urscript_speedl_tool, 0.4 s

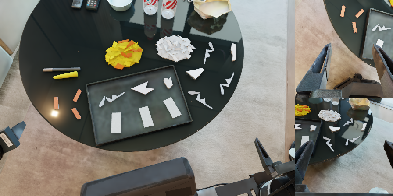R 322 560 109, -26 21 94, 95 -9 29, 100. L -318 525 114, -7 78 63, 90 -21 37, 57. Camera 819, 0 94 35, 100 0 0

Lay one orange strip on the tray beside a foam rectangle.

speedl(in_tool([0.000, 0.000, 0.000, 0.00, 0.00, 0.00]), a=5) # right
rq_move(0) # right
speedl(in_tool([0.024, 0.038, 0.136, 0.11, -0.38, -0.10]), a=5) # left
rq_move(130) # left
